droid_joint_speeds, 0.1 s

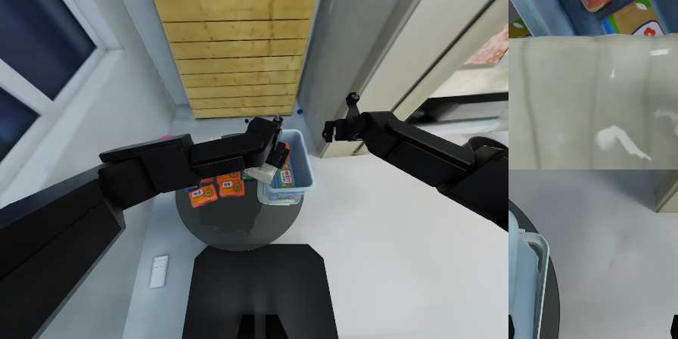R joints -41 46 60 -97 -61 -39 50, 620 -272 257, 56 4 -83, 7 -100 0, 92. L joints 49 -12 -79 95 47 52 -83, 521 -17 239, 19 -10 -98, -43 -90 1, 81. Torso joints 154. Base. Camera 218 24 691, 51 0 -86, 0 -100 0

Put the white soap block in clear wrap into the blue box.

[0.15, 0.16, -0.07, -0.07, -0.05, 0.04, -0.09, 0.06, 0.05, 0.37, -0.08, -0.25, 0.00, 0.28, 0.07, 0.39, 0.000, 0.000, 0.000, -0.01]
